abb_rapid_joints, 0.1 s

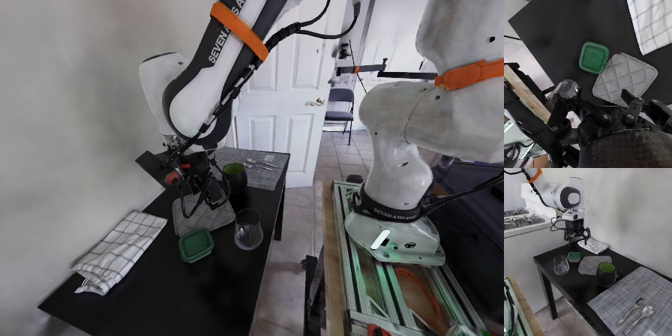R joints 40 5 -26 -139 2 141 128, 464 109 141, -3 -3 -100, 90 -44 -2, 87. Camera 213 416 481, 28 -80 -54, -95 -30 -4
MoveAbsJ [39.8,5.2,-26.1,-139.3,2.4,141.1,127.8], vmax, fine, tool0;
g_MoveTo 87.2;

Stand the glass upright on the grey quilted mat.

MoveAbsJ [40.2,-3.3,-26.1,-148.0,-2.3,144.0,126.3], vmax, fine, tool0;
g_MoveTo 87.1;
